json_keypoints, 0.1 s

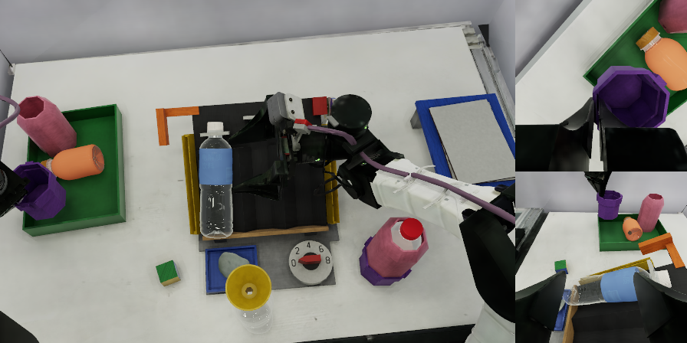R 349 55 216, 0 100 0, 100 0 0, 86. L 354 461 152, 36 40 -84, 74 -68 -1, 6. Camera 5 46 888, 43 -3 -90, -10 -99 -2
{"right": {"points": [348.5, -64.7, 216.4, 295.7, 55.3, 215.9, 401.6, 55.2, 216.3]}, "left": {"points": [311.8, 413.1, 252.8, 364.1, 452.4, 151.4, 344.8, 470.1, 151.7]}}

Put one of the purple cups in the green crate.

{"right": {"points": [348.5, -64.7, 216.4, 295.2, 55.3, 215.9, 402.2, 55.2, 216.3]}, "left": {"points": [322.7, 420.7, 233.8, 375.7, 465.3, 135.3, 360.9, 478.7, 135.4]}}
